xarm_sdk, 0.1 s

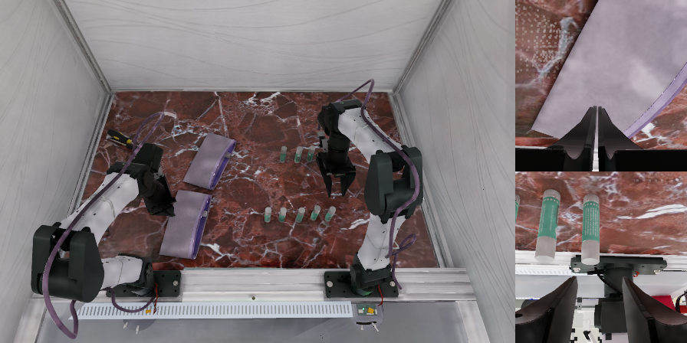R 244 -241 117, -29 -5 -95, 12 -99 1, 37. L 197 245 69, 19 -11 -98, 37 -91 17, 0. Camera -174 -3 941, 50 -1 -86, 0 -100 1
right.set_servo_cartesian([243.8, -241.0, 117.1, 179.1, 17.3, 6.4])
right.set_gripper_position(352)
left.set_servo_cartesian([197.4, 244.9, 69.3, 169.9, -7.7, 23.2])
left.set_gripper_position(0)

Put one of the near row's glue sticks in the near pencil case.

right.set_servo_cartesian([229.0, -240.0, 111.1, 179.7, 22.2, 7.6])
right.set_gripper_position(341)
left.set_servo_cartesian([195.8, 244.8, 69.5, 170.1, -7.0, 23.2])
